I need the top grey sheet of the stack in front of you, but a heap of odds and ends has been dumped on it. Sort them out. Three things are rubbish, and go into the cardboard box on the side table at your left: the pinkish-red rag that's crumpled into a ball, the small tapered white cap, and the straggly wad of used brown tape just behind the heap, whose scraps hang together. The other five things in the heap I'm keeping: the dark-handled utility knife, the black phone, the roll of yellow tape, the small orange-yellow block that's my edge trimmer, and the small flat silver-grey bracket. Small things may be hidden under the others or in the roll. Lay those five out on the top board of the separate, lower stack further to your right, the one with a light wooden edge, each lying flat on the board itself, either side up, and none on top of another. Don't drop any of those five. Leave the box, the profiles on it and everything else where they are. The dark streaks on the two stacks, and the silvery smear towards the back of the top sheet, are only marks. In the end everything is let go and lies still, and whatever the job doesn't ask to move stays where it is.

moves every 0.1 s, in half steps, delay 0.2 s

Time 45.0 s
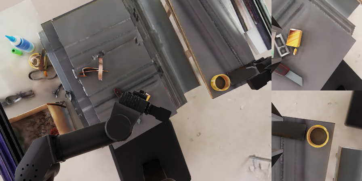C588 R637712274500600500447500585052e652631196 L509713245516599502464507407048e433649195

L319536508489420477490e406522393
L297538490491418482490e412514380
L278538470492416489490e420504370
L271536444489416495490e433492366
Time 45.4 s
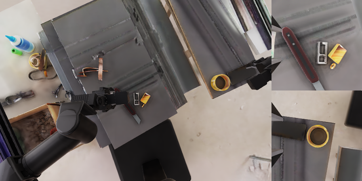C588 R637712274500600500447500585052e652631196 L477719249533594509518503402048e415653176

L275528423491420500490e446480366
L287518407492426507490e459472372
L306508396490434511490e473466384
L337498396490446511490e483462400
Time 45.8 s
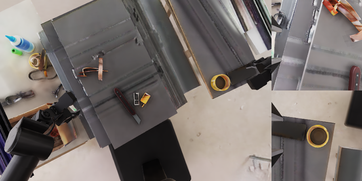C588 R637712274500600500447500585052e652631196 L438725239529594520564497423048e403652153

L369492408493456510490e491464419
L404490428496468509490e496470440
L443494453496482507490e499482466
L477500479496494503490e499494488
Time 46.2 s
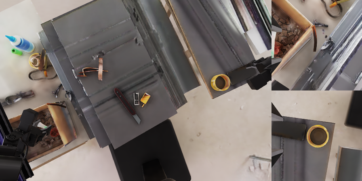C588 R637712274500600500447500585052e652631196 L403724218512596523590499457048e399644132

L497502496
hold
hold
hold
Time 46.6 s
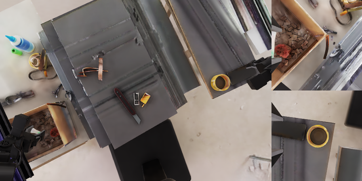C588 R637712274500600500447500585052e652631196 L398724214509597522592500462048e398642129

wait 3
L497510505e500506504
L489540521503498499490e502522519
L487582536e505544534
L485624535501498498490e513564547
L493652523e521578548
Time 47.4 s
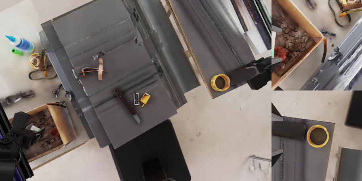C588 R637712274500600500447500585052e652631196 L397727216509597524593501462048e399644130

L498666504e528584543
L509660487494500499490e532580534
L514634476494500499490e530566524
L515586479e521544513
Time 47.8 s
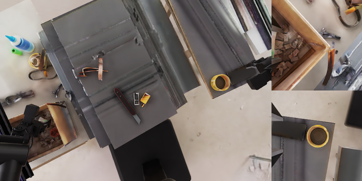C588 R637712274500600500447500585052e652631196 L393757223509596525593501463048e403659140

L507538486e510518503
L500510496
hold
hold
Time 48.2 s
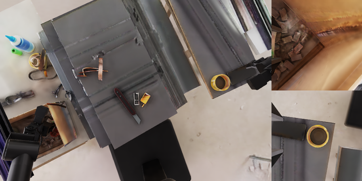C588 R637712274500600500447500585052e652631196 L395772220509597523593500463048e406667143

hold
hold
L500500500499502502516
L500500500499500502516
L502500501500500500513
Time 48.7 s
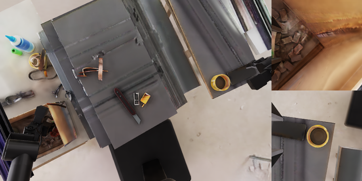C588 R637712274500600500447500585052e652631196 L395772220509597523593500463049e406667143

L503498504
hold
hold
hold
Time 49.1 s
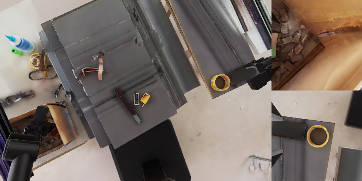C588 R637712274500600500447500585052e652631196 L395772220509597523593500462063e406667143

L500472500
L500446500
L494412504
L495392502
L495382506
L495382506
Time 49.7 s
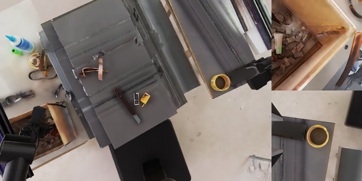C588 R637712274500600500447500585052e652631196 L396760219509597522593499462063e403661140

L496384504
L496384504
L515388510502508501500
L534394517501514503500
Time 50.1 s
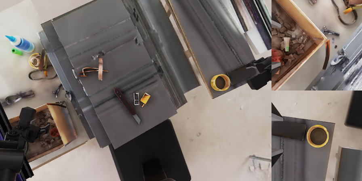C588 R637712274500600500447500585052e652631196 L395737219509597522593499462063e400652136

L557406524501522503500
L572416527499528502500
L580422527499530502500
L581422530498530504500
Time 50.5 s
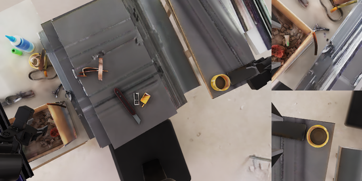C588 R637712274500600500447500585052e652631196 L402719221511597520589500454063e399646136

L548452520501518503500
L517482511502506501500
hold
hold
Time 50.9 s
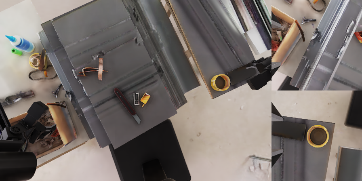C588 R637712274500600500447500585052e652631196 L416705226513598516579500438063e399644143

hold
hold
R487504503499500502500e498504504
R451514513501498507500e494512517
R396526524500496513500e485524535
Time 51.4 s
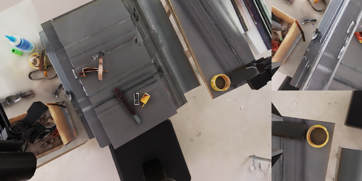C588 R636712274500600500447500585052e652631197 L416705226513598516579500439063e399643143

R343532529499492520500e475532555
R300530529499488524500e462536571
R270524517497484523500e450536582
R250514500495480520500e434530592
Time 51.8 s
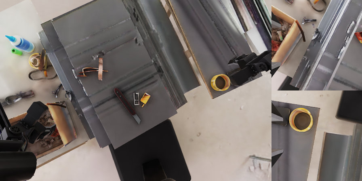C588 R613717280489599500445494583052e648636205 L416705226513598516579500439063e399643143

R245502478495478515500e420518597
R254492455497476510500e410504596
R276488433498476504500e400490589
R310488416500476496500e393476580
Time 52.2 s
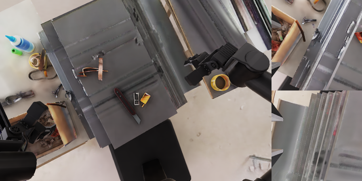C588 R570720280478597495438489578052e637641221 L416706226513598516579500439063e399643143

R349490409502474487500e392466569
R386492410506476483500e394458556
R422496419510480480500e401454542
R454500430511482479500e411454529
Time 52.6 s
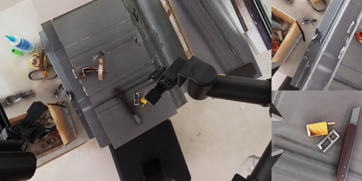C588 R528718262483598492425492566052e614636238 L416705226513598516579500439063e399643143

R477502448512486481500e426460519
R490502466510490485500e445468511
R498502481505494489500e468482506
R502500492503496495500e487492503
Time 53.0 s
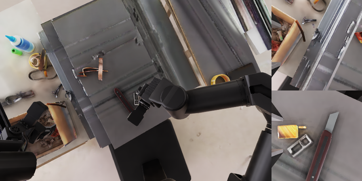C588 R519719250497600498418498558052e598629244 L416706226513598516579500439063e399643143

R502500496
hold
hold
hold
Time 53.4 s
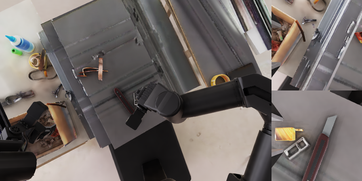C588 R519719248500600500417500556052e594626245 L416706226513598516579500439063e399643143

hold
R501514498
R501524498
R504532497
R503532499
R501528498
R501516498500500500461
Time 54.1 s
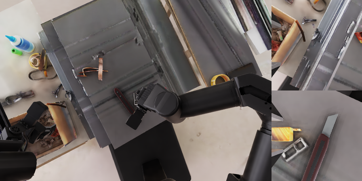C588 R519722248500600500417500556052e593628245 L416706226513598516579500439063e399643143

R500506500500500500461
R500502500500500500473
R500502500500500500486
R500502500500500500486
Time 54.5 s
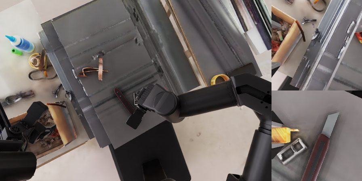C588 R519725248500600500417500556028e593630245 L416706226513598516579500439063e399643143

R500502500500500500486
R500478500
R500454500
R510426512504504506490
R521412524506506510490
R539414538511510514490
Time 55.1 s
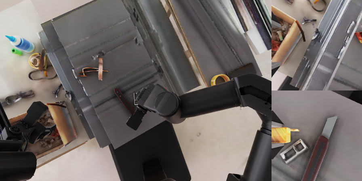C588 R520720248500600500417500556028e595627244 L416706226513598516579500439063e399643143

R546422546513512520490
R554428549514514521490
R555430550515514519490
R557430547514514516490
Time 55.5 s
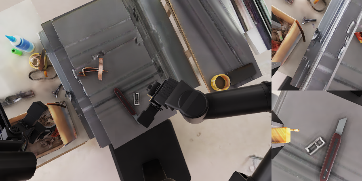C588 R528704255490599508422487561028e611621239 L416706226513598516579500439063e399643143

R557430547516514517490
R533456528510508512490
R512484508
hold
